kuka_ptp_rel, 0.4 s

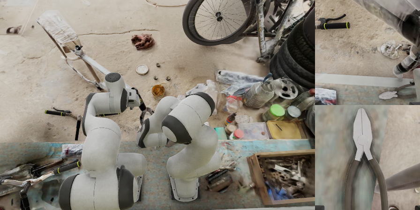R joints 9 8 34 -170 36 176 -49, 227 5 204, -9 9 -99, 98 18 -8, 78. L joints 1 -38 1 -160 -1 120 45, 324 181 453, -2 -2 -100, 4 -100 2, 78. Camera -175 16 1390, 48 -3 -88, -3 -100 2

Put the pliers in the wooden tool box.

R: PTP_REL {A1 0.61, A2 0.19, A3 -0.15, A4 -0.06, A5 0.42, A6 0.40, A7 -0.28}
